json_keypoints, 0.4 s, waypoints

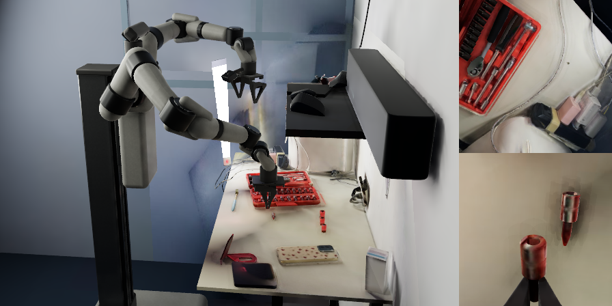R 448 -145 58, 0 0 -100, 100 9 0, 5. L 355 175 339, -3 1 -100, -70 71 2, 89. Camera 489 -1752 825, -10 93 -34, 99 10 0
{"right": {"points": [448.0, -144.2, 177.9, 435.9, -145.7, 57.9, 460.3, -143.5, 57.9]}, "left": {"points": [357.7, 173.8, 458.9, 316.4, 213.9, 340.3, 392.7, 135.9, 337.6]}}

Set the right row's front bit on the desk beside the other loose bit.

{"right": {"points": [466.6, -186.3, 171.1, 456.9, -187.2, 51.1, 476.8, -186.1, 51.1]}, "left": {"points": [357.6, 173.9, 458.8, 316.3, 214.0, 340.2, 392.7, 136.0, 337.5]}}
